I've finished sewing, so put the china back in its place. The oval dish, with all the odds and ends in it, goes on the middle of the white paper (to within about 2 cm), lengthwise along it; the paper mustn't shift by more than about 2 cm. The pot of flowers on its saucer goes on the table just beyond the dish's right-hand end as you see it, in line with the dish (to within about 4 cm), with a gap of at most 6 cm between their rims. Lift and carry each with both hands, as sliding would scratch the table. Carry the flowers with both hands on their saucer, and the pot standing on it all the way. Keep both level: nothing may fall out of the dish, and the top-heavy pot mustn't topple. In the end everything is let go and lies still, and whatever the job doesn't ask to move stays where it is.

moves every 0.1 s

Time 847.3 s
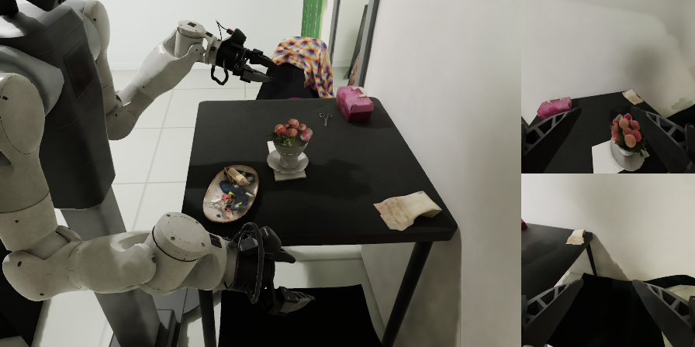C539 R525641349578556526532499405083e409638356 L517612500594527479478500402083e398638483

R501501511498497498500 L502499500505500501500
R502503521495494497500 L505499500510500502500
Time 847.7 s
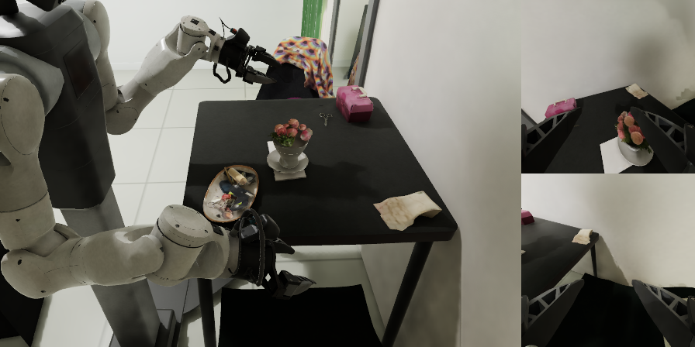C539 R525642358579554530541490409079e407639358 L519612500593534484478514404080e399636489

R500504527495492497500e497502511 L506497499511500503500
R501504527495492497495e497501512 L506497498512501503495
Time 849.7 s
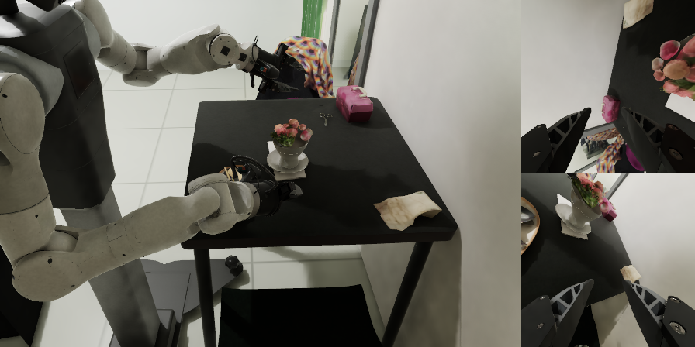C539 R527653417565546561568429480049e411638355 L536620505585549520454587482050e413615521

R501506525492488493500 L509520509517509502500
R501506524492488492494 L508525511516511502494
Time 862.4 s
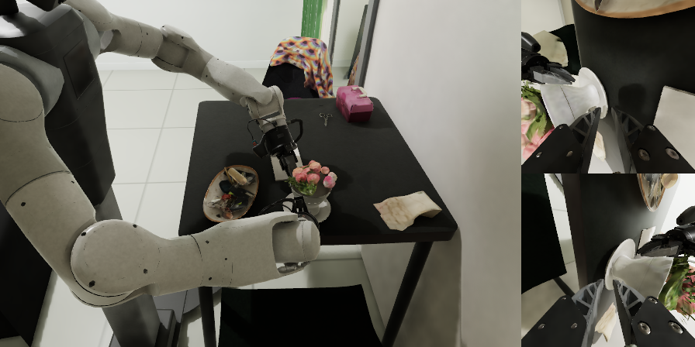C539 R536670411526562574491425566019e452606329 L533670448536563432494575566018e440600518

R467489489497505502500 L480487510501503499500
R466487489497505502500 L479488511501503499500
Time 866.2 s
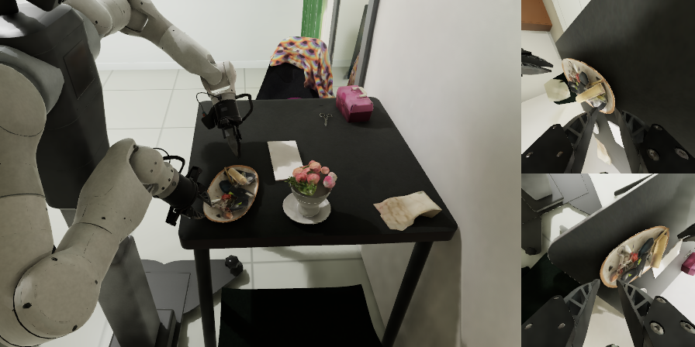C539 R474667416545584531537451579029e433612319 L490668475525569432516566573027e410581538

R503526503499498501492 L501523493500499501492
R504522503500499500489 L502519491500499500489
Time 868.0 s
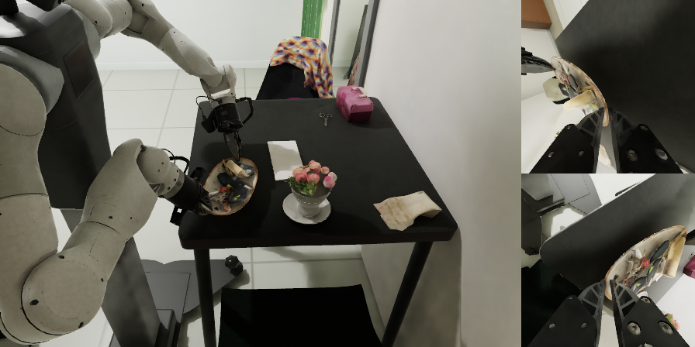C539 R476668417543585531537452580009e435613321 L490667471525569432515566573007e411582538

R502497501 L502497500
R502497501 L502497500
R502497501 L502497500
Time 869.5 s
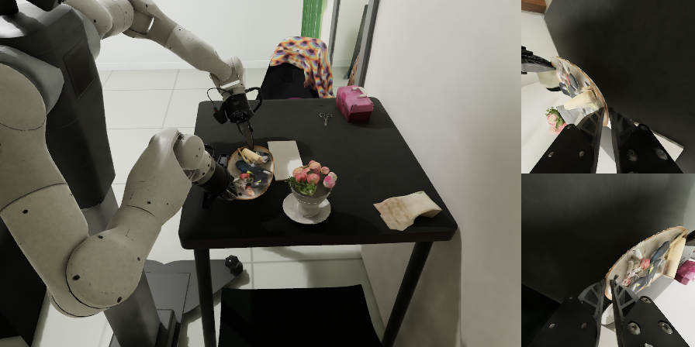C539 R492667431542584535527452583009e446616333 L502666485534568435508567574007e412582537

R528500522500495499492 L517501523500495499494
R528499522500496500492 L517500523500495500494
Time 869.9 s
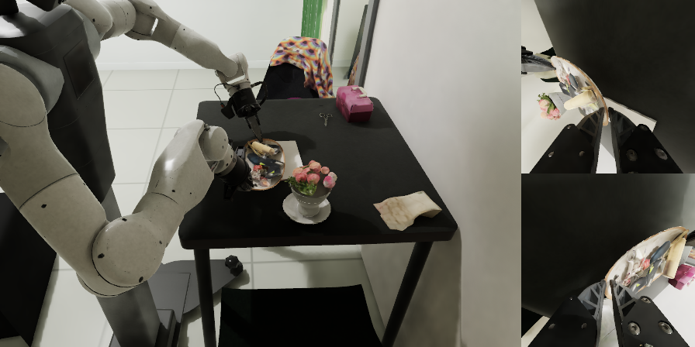C539 R503667440539584538521452585009e452615342 L509666495539568437503567574006e415584536

R528500522500496499492 L518500523500496499494
R528500522500496499492 L517500523500496500494
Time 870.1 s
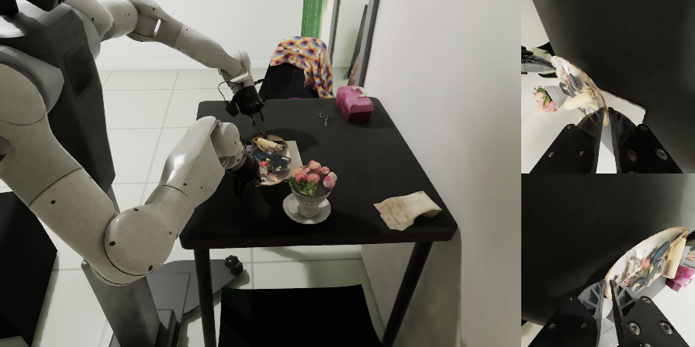C539 R508667445539583539518451585009e455615346 L512666500541567439502567574006e416585536

R528500522500495500492 L518501523500495500495
R527499521500496500492 L517501522500495499495
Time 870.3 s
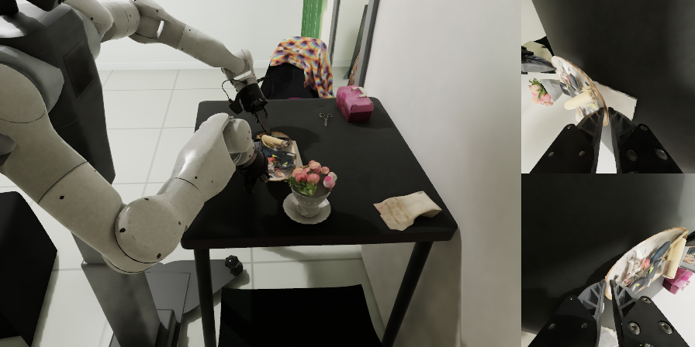C539 R514667450537583541515451586009e458614351 L516666505543567440499567574006e418586535

R526501520500497499492 L516502521501496499495
R523504519500497499492 L514505519501496500495
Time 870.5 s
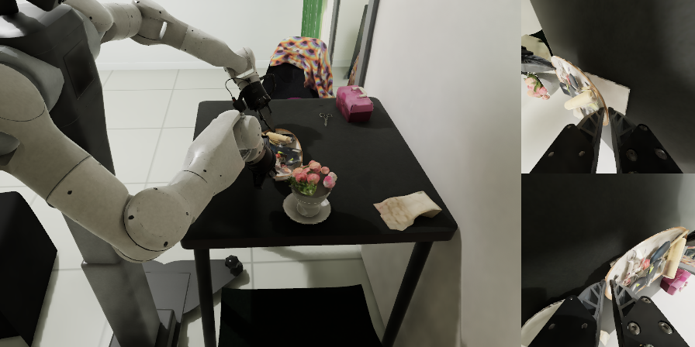C539 R517667453537583542513451586009e460613355 L518666508545567441498567574006e420587534

R519505515500497500492 L512506516500496500495
R511503509 L506504509
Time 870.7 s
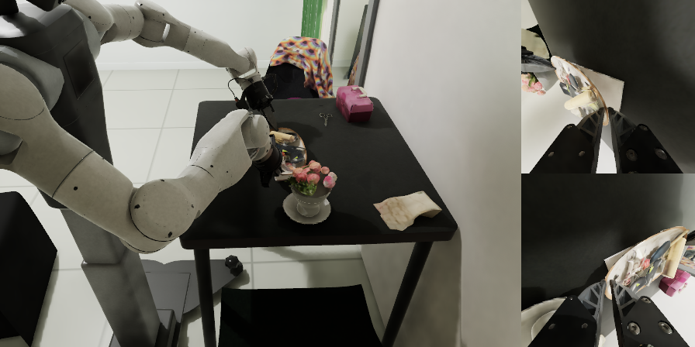C539 R522668457536583543510451587009e462612359 L521667511547567443496567574006e422588533

R507506506 L504507506
R506510505500499500492 L503511506
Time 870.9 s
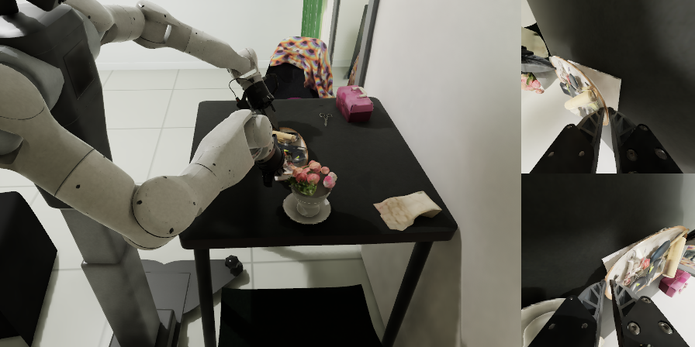C539 R523669458536583543510451586009e462612361 L522668513548567443496567574006e423589533

R506511504 L503512505500499501495
R504509504 L502510505
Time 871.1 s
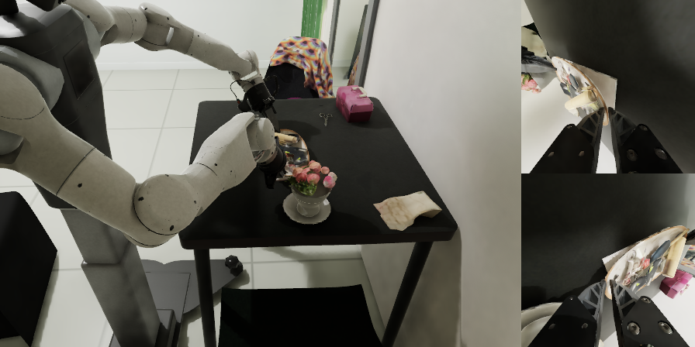C539 R525671459536583543509451586009e462612362 L523670513548567443495567574006e425590532

R502508502 L501509503
R500507501 L499508501
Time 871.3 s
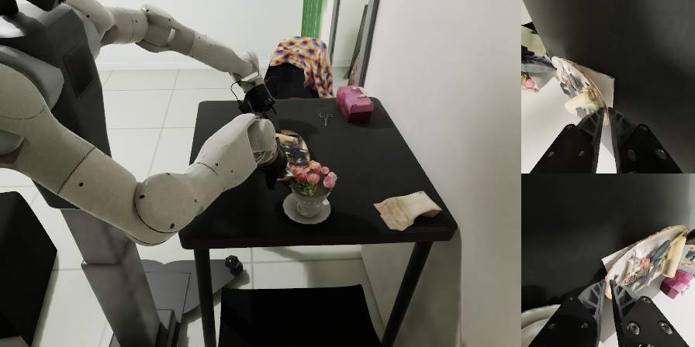C539 R525672459536583543509451586009e462612363 L523671514548567443495567574006e426591531

R499508500 L499509501
R498506500 L498507501
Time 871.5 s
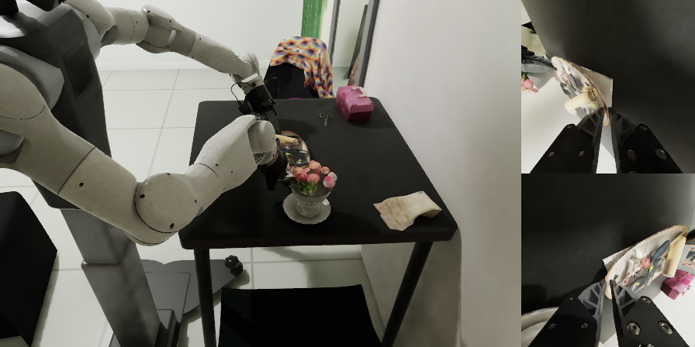C539 R525673459536583543509451586009e462612363 L523672514548566443495567574006e426591531

R498506500 L498507501
R499507500 L498508501
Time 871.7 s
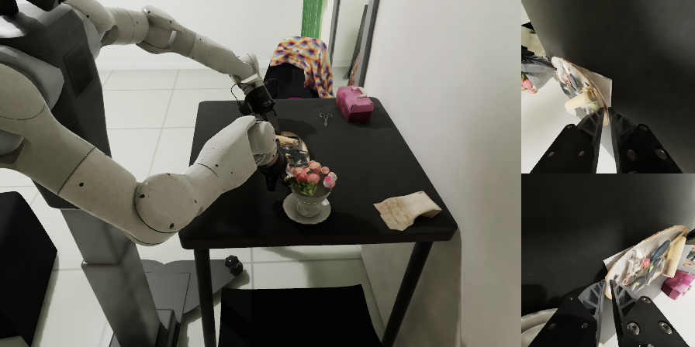C539 R525673459536582543509450586009e462612363 L523672514548566443495567574006e426592531

R499508500 L498508501
R498505500 L498506501
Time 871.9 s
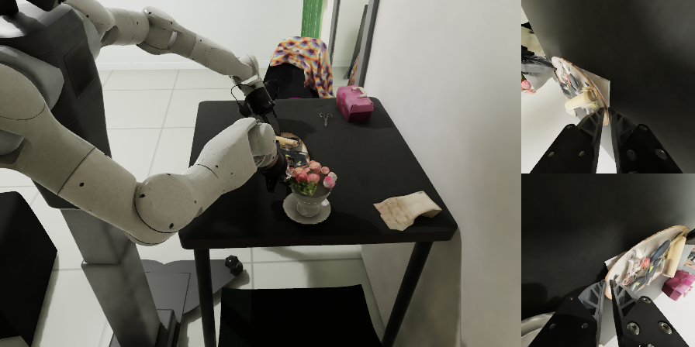C539 R525674459536582544509450586009e462612364 L523673514548566443495567574006e427592530

R498503500 L498504501
R499503500 L498503500
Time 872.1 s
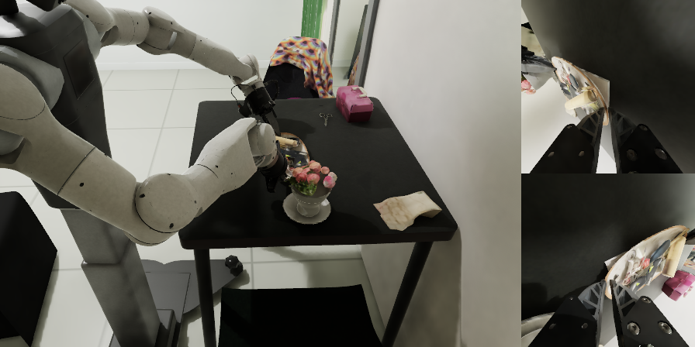C539 R525674459536582543509450586009e462612364 L523673514548567443495567574006e427592530

R499503500 L498503500
R498503500 L498503500
R498502500 L498503500
R498502500 L498503500
R498502500 L498503500
R498502500 L499502500
R498502500 L499502500
R498502500 L499502500
R498502500 L499502500
R498502500
R498502500
R498502500499499500514 L499501500501500500514
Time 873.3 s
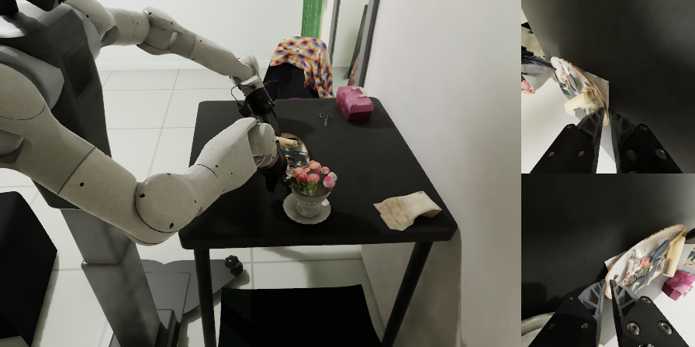C539 R525674459536582543509450586009e462612364 L523674514548567443495567574008e427592530

R498502500499499500512 L499501500501500500511
R498503499499499501508 L500499500500500500507
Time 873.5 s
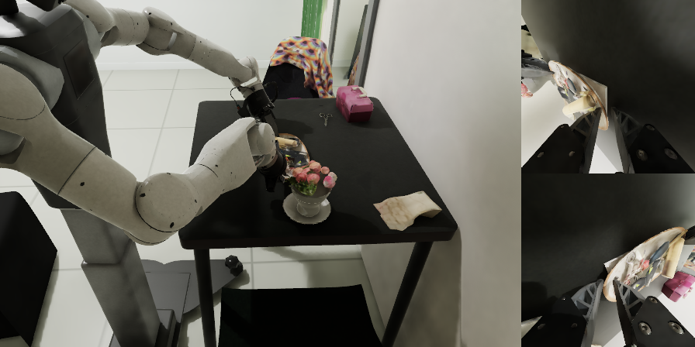C539 R525675459536583543508451587019e462612364 L522675513547568443494566575017e426592530

R500502498 L504495503
R501500499 L504495502
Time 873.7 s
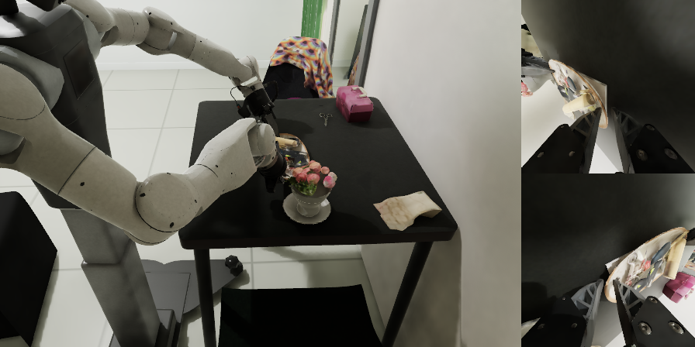C539 R525675459535583543509451587019e462612364 L522675514547568443494566575017e427592530

L502497500
R500497499 L500496501
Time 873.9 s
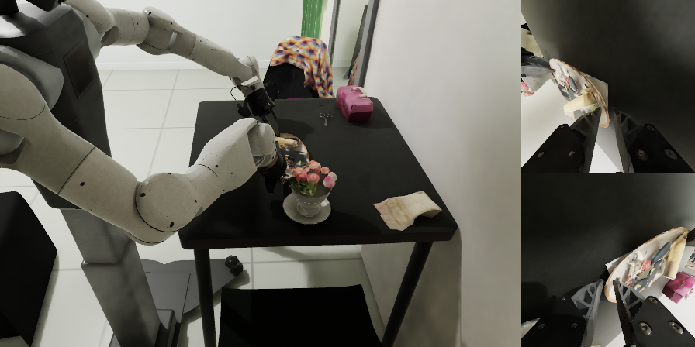C539 R524675459535583543509451587019e462612364 L522674514547568443494566575017e426592530

R500495499 L499495502
R498490497501500500505 L496491505500499499505
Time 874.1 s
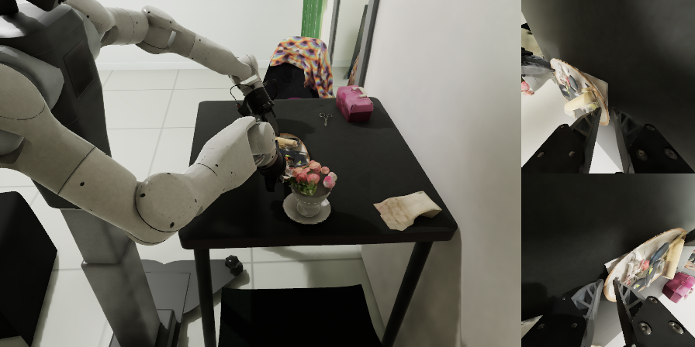C539 R524674459535583543509451587020e462612363 L522673514548567444494566575017e425591531

R496486494500500500505 L494487507499500499505
R490477491500500499508 L486481512500500500510
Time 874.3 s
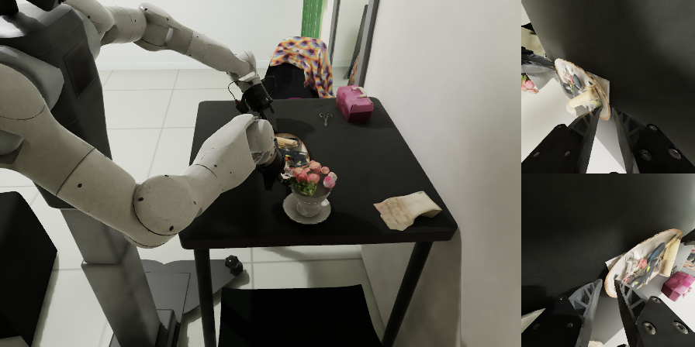C539 R523671457535583543509452587024e462612361 L520670516548567443495567574022e423589533

R484468491501500499506 L481474512500500501507
R480462490501500500509 L478467513500500500511
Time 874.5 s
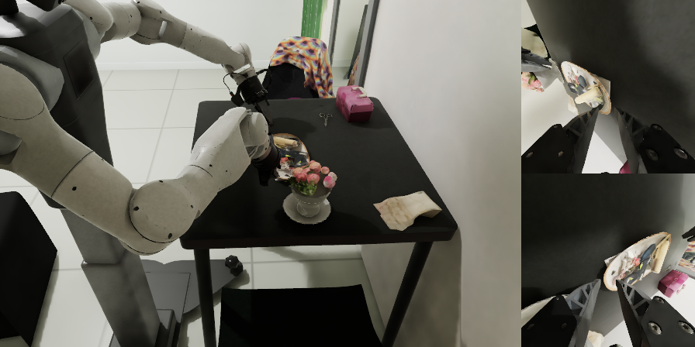C539 R519664455535583543509452587030e462611357 L515664520548567444494566574029e417585535

R478460490501500500507 L476465510500501499508
R488474494 L486479506500501500505
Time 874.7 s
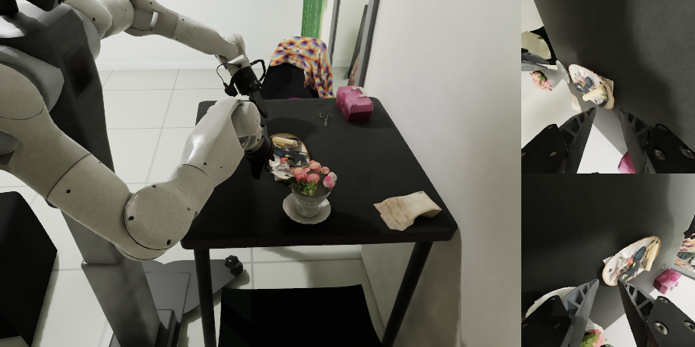C539 R515657453535583543509451587034e461610353 L511658522548567444494566575034e413581537

R497491499 L497494499
L501500496
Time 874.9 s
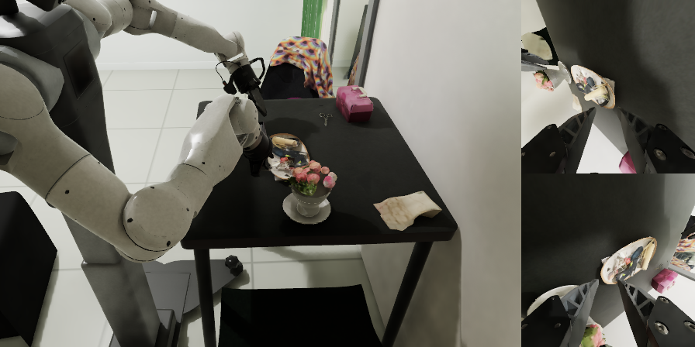C539 R515656453535583543509451587034e461610353 L511657522548567444494566575035e412580538

hold
hold
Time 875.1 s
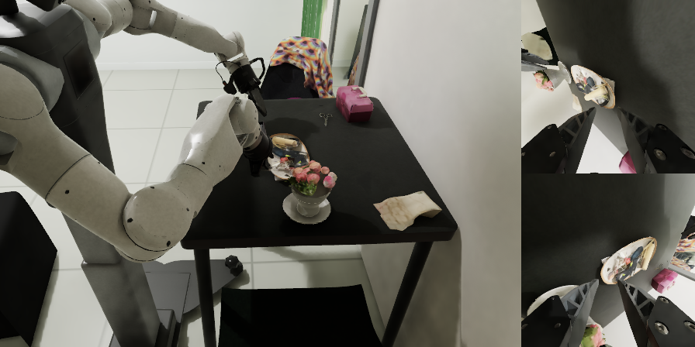C539 R515656453535583543509451587034e461610353 L511657522548567444494566575035e412580538

hold
hold
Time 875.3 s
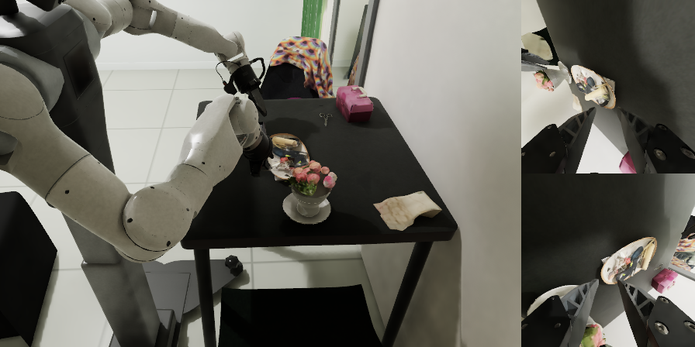C539 R515656453536583543509451587034e461610353 L511657522548567443494567574035e412580538

hold
hold
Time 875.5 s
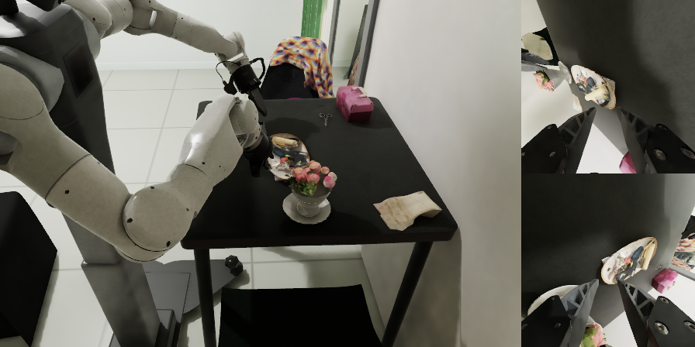C539 R515656453536583543509451587034e461610353 L511657522548567443495567574035e412580538

hold
hold
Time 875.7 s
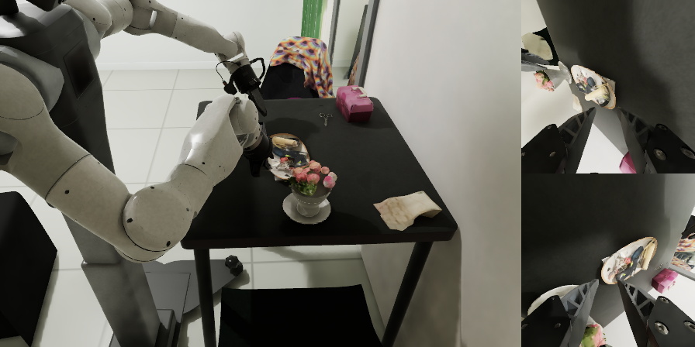C539 R515656453536583543509451587034e461610353 L511657522548567443495567574035e412580538

hold
hold
